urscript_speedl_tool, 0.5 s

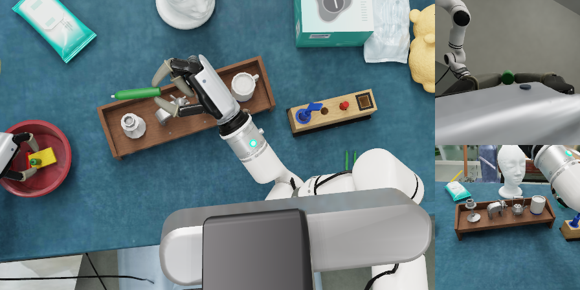R -100 743 201, -94 -25 -25, -12 -45 89, 13, tips -6 80 129, -6 120 135, -13 89 82, -31 89 77, -50 95 73. L -397 1028 129, 51 86 -2, 7 -2 100, 33, tips -6 65 130, -5 122 137, 6 83 82, 24 84 76, 43 90 74. Camera 1111, 0 99 15, 100 0 0

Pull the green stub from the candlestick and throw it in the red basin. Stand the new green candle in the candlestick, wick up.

speedl(in_tool([0.000, 0.000, 0.000, 0.00, 0.00, 0.00]), a=5) # right
rq_move(255) # right
set_thumb([0.000, 0.000, 0.000]) # right
set_index([0.000, 0.000, 0.000]) # right
set_middle([0.000, 0.000, 0.000]) # right
set_ring([0.000, 0.000, 0.000]) # right
set_little([0.000, 0.000, 0.000]) # right
speedl(in_tool([-0.029, 0.040, -0.055, 0.00, 0.00, 0.00]), a=5) # left
rq_move(152) # left
set_thumb([0.000, 0.000, 0.000]) # left
set_index([0.000, 0.000, 0.000]) # left
set_middle([0.000, 0.000, 0.000]) # left
set_ring([0.000, 0.000, 0.000]) # left
set_little([0.000, 0.000, 0.000]) # left
